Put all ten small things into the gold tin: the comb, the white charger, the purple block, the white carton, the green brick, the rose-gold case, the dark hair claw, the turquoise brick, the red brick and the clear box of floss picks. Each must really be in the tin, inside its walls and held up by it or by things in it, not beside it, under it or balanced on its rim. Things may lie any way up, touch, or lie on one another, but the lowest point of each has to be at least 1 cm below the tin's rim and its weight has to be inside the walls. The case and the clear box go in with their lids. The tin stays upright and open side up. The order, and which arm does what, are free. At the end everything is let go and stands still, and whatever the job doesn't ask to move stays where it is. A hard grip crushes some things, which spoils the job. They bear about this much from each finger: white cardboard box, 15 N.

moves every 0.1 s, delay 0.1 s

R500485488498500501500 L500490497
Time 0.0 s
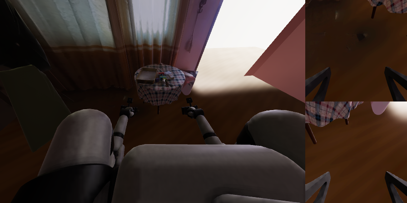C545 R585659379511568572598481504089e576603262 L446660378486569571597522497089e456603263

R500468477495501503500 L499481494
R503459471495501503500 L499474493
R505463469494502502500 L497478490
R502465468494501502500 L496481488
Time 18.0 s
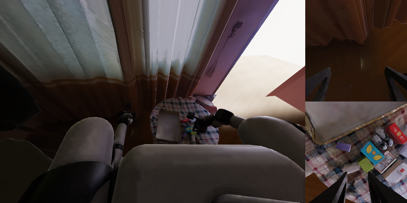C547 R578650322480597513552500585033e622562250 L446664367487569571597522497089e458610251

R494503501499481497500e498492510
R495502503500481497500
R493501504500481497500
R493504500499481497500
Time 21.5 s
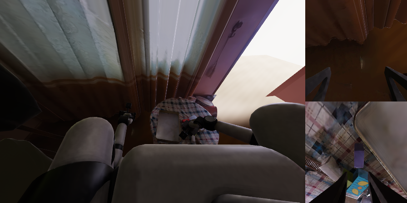C547 R569667320501600500433501574033e616569259 L446664367487569571597522497089e458610251

R497512499
R497509500
R497505500
R497504501
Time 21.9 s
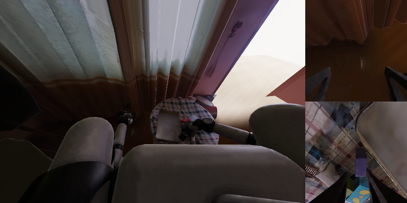C547 R568671320501600500432501574033e615572259 L446664367487569571597522497089e458610251

R498506501
R498508501
R498507501
R497504501
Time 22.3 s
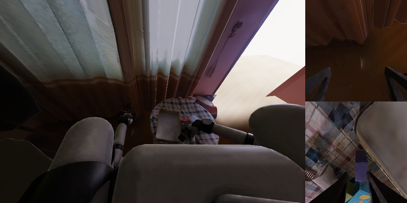C547 R568673320501600500432501574033e614573259 L446664367487569571597522497089e458610251

R498501501501500501495
R498500501501500501495
R499499501501500501492
R499499501500501501492
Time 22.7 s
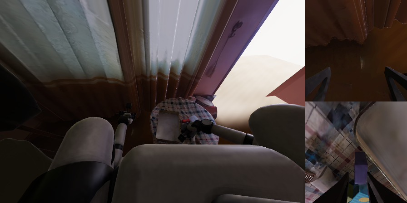C547 R568674320501600500432501573026e613574259 L446664367487569571597522497089e458610251

R499499501500501501492
R499499501500500501492
R500499501501500501492
R500499501501501501492
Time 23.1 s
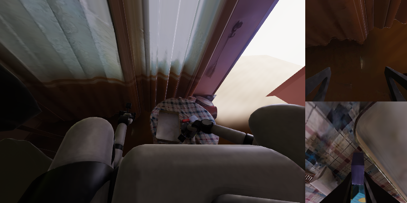C547 R568674320500600500432500573018e613574259 L446664367487569571597522497089e458610251

R500499500500501500495
R499499500500500500495
R501499499500500500506
hold
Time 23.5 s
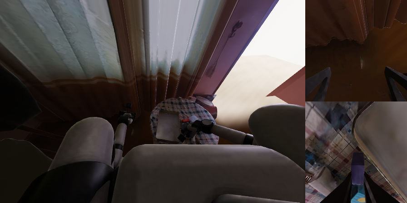C547 R568674320500600501432499573018e613574258 L446664367487569571597522497089e458610251

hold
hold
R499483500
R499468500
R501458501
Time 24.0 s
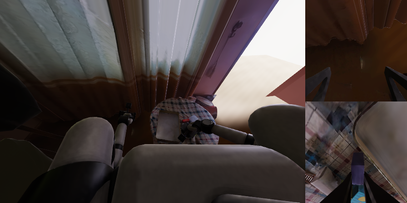C547 R567671319499600500433499574018e614572258 L446664367487569571597522497089e458610251

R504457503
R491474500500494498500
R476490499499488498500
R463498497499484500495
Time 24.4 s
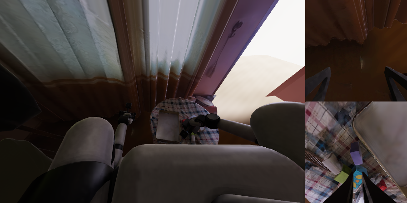C547 R564659320501600501428500569013e617566259 L446664367487569571597522497089e458610251

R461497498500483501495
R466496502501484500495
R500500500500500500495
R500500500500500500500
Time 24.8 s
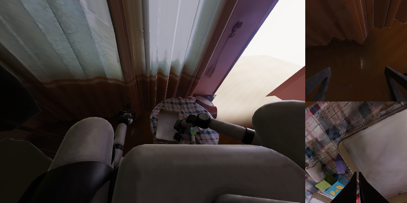C547 R551659319498600501417498556000e614571261 L446664366486569571597522497089e458610251

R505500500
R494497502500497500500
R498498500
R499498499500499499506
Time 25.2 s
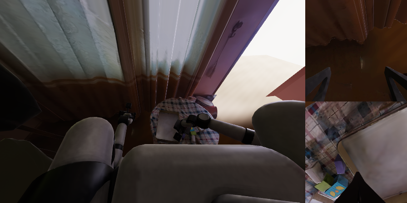C547 R553659319498600501418498557000e614571261 L446664367487569571597522497089e458610251

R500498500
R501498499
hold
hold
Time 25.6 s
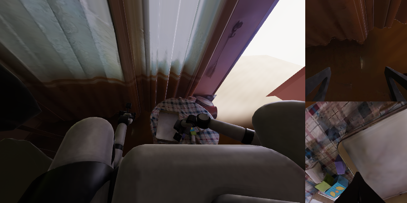C547 R553660319499600501418499557000e614571261 L446664367487569571597522497089e458610251

R503499500499507500540
R505501499497515501540
R505501498497520502540
R506501498497520502522
R506501498498520503509
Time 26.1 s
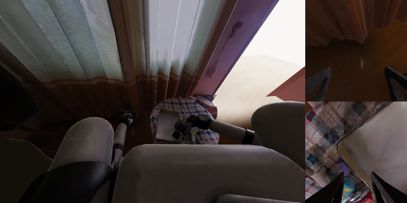C547 R554660319498600498430500572047e614572260 L446664367487569571597522497089e458610251

R507500499498520503500
R506501498498519503500
R505500500499519504500
R505500500500520504500
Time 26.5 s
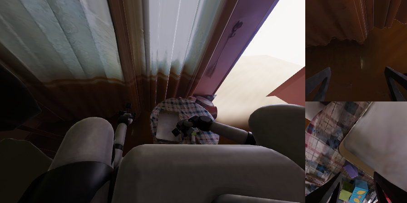C547 R557661318494600495452501588052e614572258 L446664367487569571597522497089e458610251

R506501499499520504500
R506501499499520503500
R506501499500520503500
R505500500501520504500
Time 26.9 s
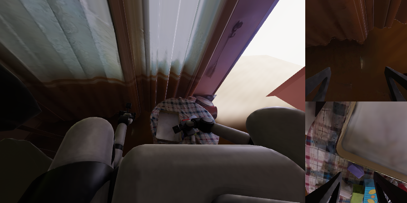C547 R559662318488599496477501597052e615573255 L446664367487569571597522497089e458610251

R506501499500520504500
R507501499500520503500e502498496
R506501499501519503500e502498496
R506501499501519503500
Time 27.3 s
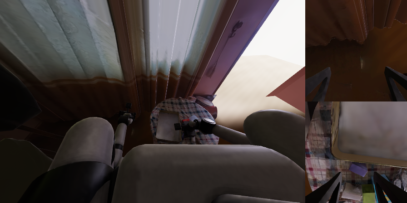C547 R562663318482598501508500600052e615575252 L446664367487569571597522497089e458610251

R506501499501520503500
R507502498501520503500
R505501497501519503500
R505502497501519503500e499505490
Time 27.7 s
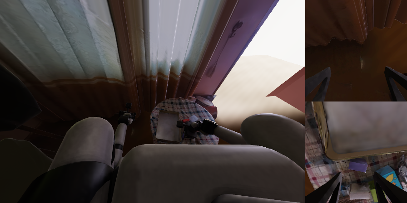C547 R564663318479598507531500595052e615577249 L446664367487569571597522497089e458610251

R505502497501520503500e498506489
R504500499501512502500
R501499499501504500500
R498499499
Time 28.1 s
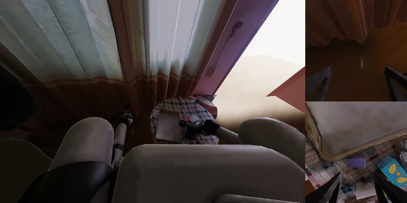C547 R566664317478597513550500587052e615579246 L446664367487569571597522497089e458610251

R499498501
hold
hold
hold
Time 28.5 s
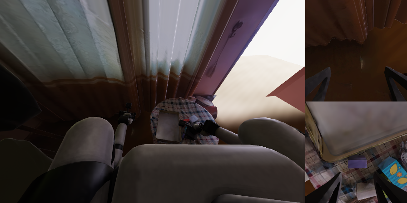C547 R566664317478597513550499587052e615579246 L446664367487569571597522497089e458610251

hold
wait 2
R499505500
R499510500
R500514501
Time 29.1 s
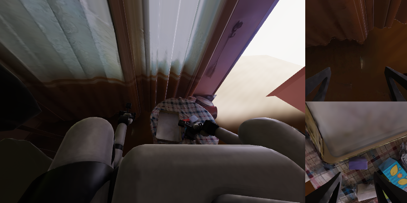C547 R564666317477597513550500586052e614580246 L446664367487569571597522497089e458610251

R503515503
R501509501
R500507502
R501507503e499499505
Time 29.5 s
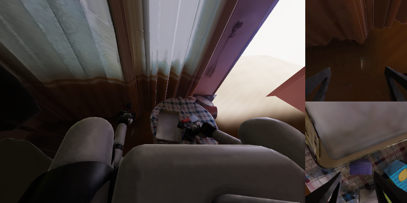C547 R565670316478597513551500586052e612582245 L446664367487569571597522497089e458610251

R501509501e499499505
R503504503
R502504504
R501506502
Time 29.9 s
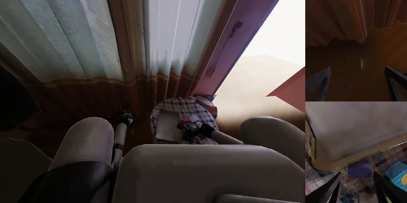C547 R565673317478597513550500586052e612583246 L446664367487569571597522497089e458610251

R501508501
R502507501500500501500
R502504501500500501495
R502501501500500500495
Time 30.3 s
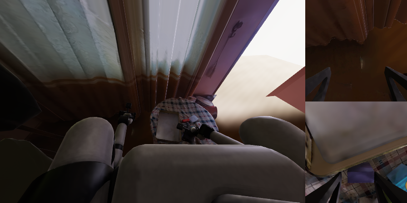C547 R565675317477597513550500586051e611584246 L446664367487569571597522497089e458610251

R502500502500500500492
R502500502500500500492
R502500501500500500492
R502500501500500500492
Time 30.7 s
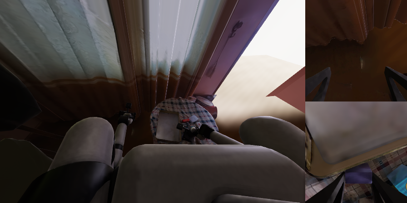C547 R565676317477596513551500586039e611584246 L446664367487569571597522497089e458610251

R502500501500500500492
R502500500500500499495
R502500500500500499495
R502500500500500500506
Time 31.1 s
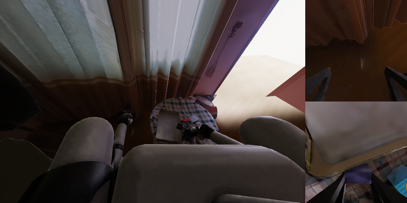C547 R564676317477596513550500586038e611584246 L446664367487569571597522497089e458610251

hold
hold
hold
hold
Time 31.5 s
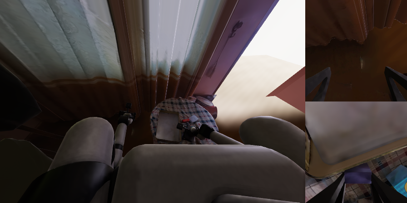C547 R565676317477596514550500586038e611583246 L446664367487569571597522497089e458610251

hold
R500479500
R499459500
R496444501
R497444502
R486466501501495500500e508479513
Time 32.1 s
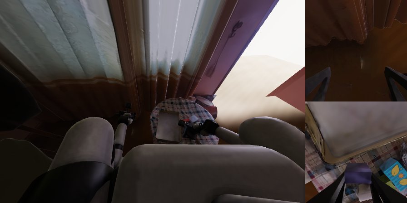C547 R565662317477596513551501586038e615578247 L446664367487569571597522497089e458610251

R472487501500491500500e497493519
R463496503500491500500
R465494508501492500500
R463492510502491501500
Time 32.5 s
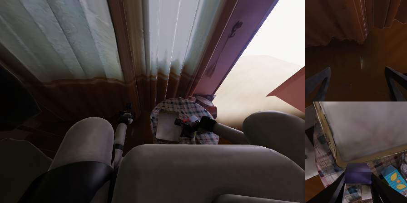C547 R554657317477597510541500591038e614576254 L446664367487569571597522497089e458610251

R463494506501491501500
R464498506501491501500
R464501506501491501500e484503523
R467508505500491501500e484504522
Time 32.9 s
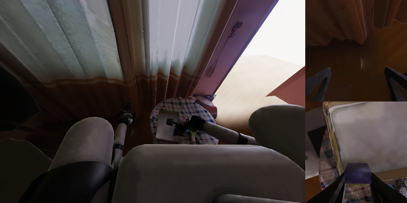C547 R543658318476597507531500595038e609579260 L446664367487569571597522497089e458610251

R469511507501491501500
R476515506502491502500
R481516501501492502500
R487514500500494501500
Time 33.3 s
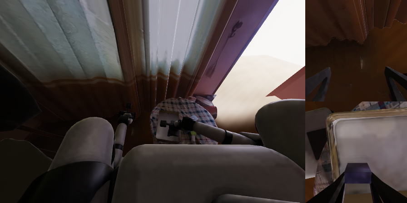C547 R534666320475597506520500598038e603582266 L446664367487569571597522497089e458610251

R491506499500496501500
R490502500500497502500
R493504500
R494506499
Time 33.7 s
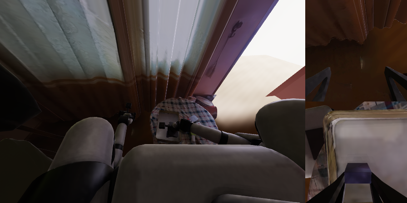C547 R533670321475597504517500598038e601584267 L446664367487569571597522497089e458610251

R494505499
R493504499
R493504499
R493504500
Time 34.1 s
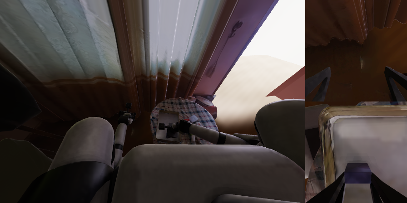C547 R533673320475597504517501599038e600585267 L446664367487569571597522497089e458610251

R494502500
R495499500
R495497501
R496497501
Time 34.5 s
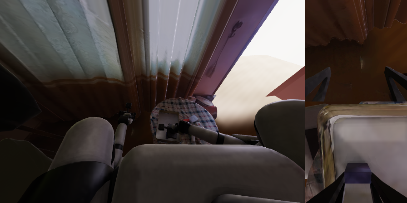C547 R532675320475597503516501599038e599586267 L446664367487569571597522497089e458610251

R496497501
R497497500
R498497500
R498497501
R499498500
R499498500
hold
R499498500
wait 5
R500499500500500500514
